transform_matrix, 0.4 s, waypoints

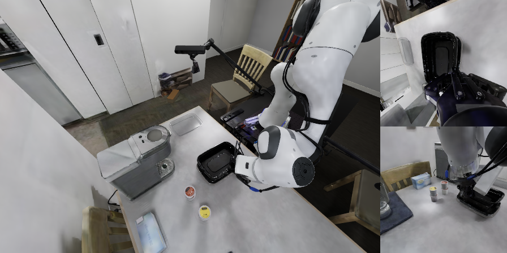R 498 71 112, -5 -48 -88, 8 87 -48, 9. Camera 822 175 746, -40 -52 -75, -79 61 0
matrix: -0.995 0.083 -0.049 0.498 0.097 0.872 -0.480 0.071 0.003 -0.483 -0.876 0.112; gripper: 0.009

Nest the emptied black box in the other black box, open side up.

matrix: -0.996 0.069 -0.055 0.496 0.087 0.872 -0.482 0.072 0.014 -0.485 -0.874 0.091; gripper: 0.000
